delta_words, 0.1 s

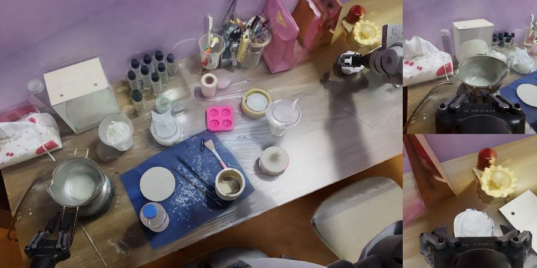R 482 951 630, 0 84 55, 100 0 0, 102. L -330 846 130, -1 52 85, 100 0 1, 20. Camera 999, 0 93 37, 100 0 0

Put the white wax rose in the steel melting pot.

R right 0 L left 1 down 5 away 3 tipaway 0 close 1
